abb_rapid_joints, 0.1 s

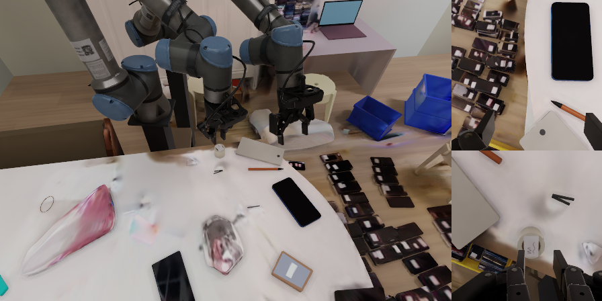R joints -106 -80 -136 -54 90 35, 289 -451 93, 0 0 -100, -79 -61 0, 31. L joints -132 -135 -68 -44 83 16, 526 -466 117, 20 -36 -91, -86 -50 0, 87. Camera 339 -1005 687, -3 65 -76, 100 5 0
T_ROB_R: MoveAbsJ [-106.3,-79.9,-136.2,-54.0,90.3,35.4], vmax, fine, tool0;
T_ROB_R: g_MoveTo 30.7;
T_ROB_L: MoveAbsJ [-132.0,-135.1,-67.8,-44.0,82.9,15.5], vmax, fine, tool0;
T_ROB_L: g_MoveTo 87.0;

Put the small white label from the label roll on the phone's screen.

T_ROB_R: MoveAbsJ [-104.3,-79.8,-138.2,-52.2,90.4,37.4], vmax, fine, tool0;
T_ROB_R: g_MoveTo 31.2;
T_ROB_L: MoveAbsJ [-127.5,-125.8,-79.1,-42.2,81.1,19.7], vmax, fine, tool0;
T_ROB_L: g_MoveTo 87.6;
